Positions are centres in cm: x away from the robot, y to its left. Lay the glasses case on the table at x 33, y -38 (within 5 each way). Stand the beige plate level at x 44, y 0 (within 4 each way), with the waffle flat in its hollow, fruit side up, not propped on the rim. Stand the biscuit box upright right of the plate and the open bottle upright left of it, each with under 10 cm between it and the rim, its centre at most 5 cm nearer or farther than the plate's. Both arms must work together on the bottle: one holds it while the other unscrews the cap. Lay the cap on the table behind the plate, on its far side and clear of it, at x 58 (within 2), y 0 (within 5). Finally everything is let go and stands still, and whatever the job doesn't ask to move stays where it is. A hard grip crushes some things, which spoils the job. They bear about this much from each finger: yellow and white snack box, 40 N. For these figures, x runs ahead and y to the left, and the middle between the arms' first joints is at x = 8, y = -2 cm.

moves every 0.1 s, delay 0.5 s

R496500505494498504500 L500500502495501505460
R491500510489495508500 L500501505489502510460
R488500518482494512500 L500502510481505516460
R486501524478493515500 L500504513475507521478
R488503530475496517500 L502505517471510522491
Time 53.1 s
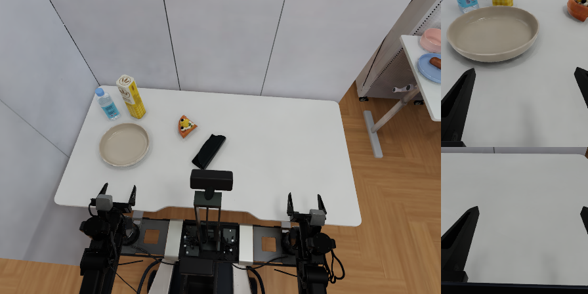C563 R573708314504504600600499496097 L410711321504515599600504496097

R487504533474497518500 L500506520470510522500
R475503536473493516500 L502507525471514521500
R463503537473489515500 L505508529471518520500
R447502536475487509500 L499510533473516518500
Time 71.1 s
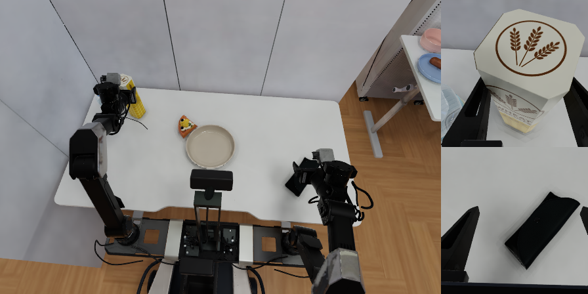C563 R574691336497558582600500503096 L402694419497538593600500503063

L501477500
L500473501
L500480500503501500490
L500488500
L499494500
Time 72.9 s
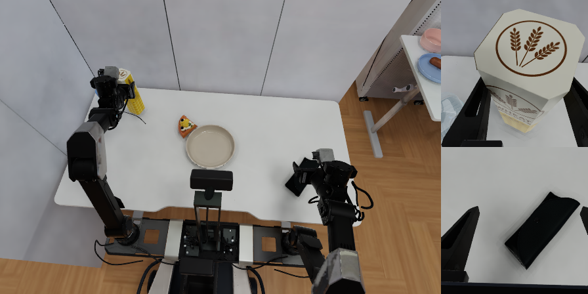C563 R574691336497558582600500503096 L403686419498538593600501502063

L530487493500505500490
L551478488500509500490
L560471485501511500490
L565470483502512499490
L565471483502512499490
L567476482501512500490
L567478482501512500490
L568483481500514499490
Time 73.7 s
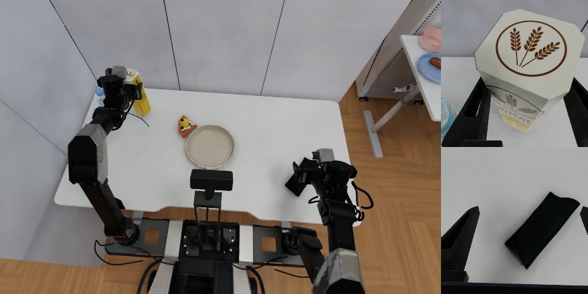C563 R575691336497558582600500503096 L415683416505539592600501495063

L568486481500514499490
L568493481500513500490
L569500480499514500490
L570506479499514500490
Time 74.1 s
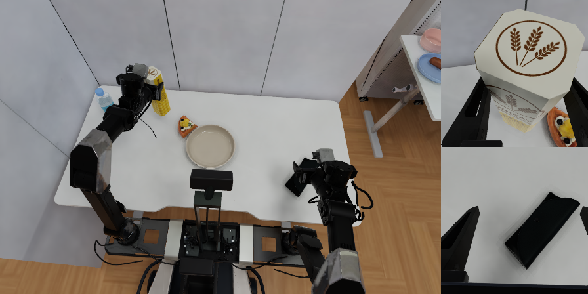C563 R575691336497558582600500503096 L439673409518538591598501480063

L569508479499513500490
L569510479499513500490
L568511479499512501490
L568516478499511501490
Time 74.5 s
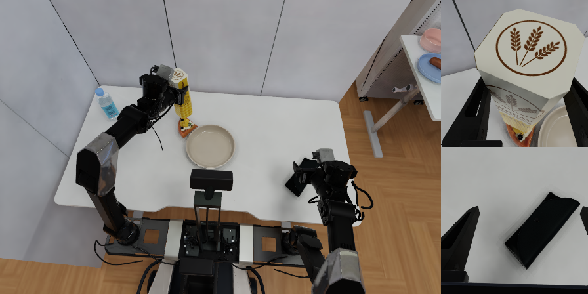C563 R575691336497558582600500503096 L464667400535537586593501463063

L569519478499510501490
L568524479499509501490
L567527479499509501490
L564533480498507501490
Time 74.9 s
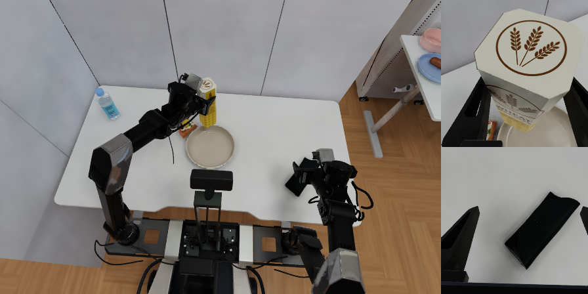C563 R575691336497558582600500503096 L489669391549537579585500447063

L560537481498506501490
L549539485499505501490
L538540488499504501490
L523534492
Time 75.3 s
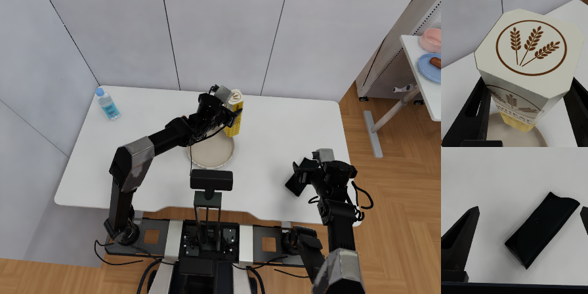C563 R575691336497558582600500503096 L513674383558536573578501437063

L513529495
L506517497499500501534
L503507497500500501534
L502502497500500500525
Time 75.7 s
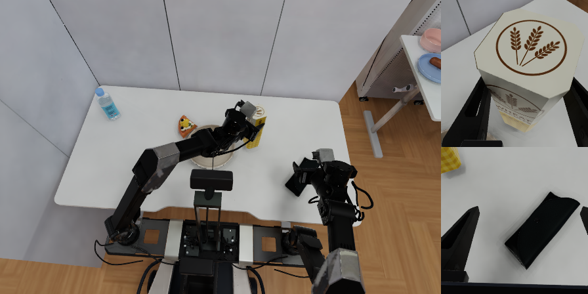C563 R575691336497558582600500503096 L532685376564536568573500432063

L502504497499500501506
L502506497
L502507497
L501505497
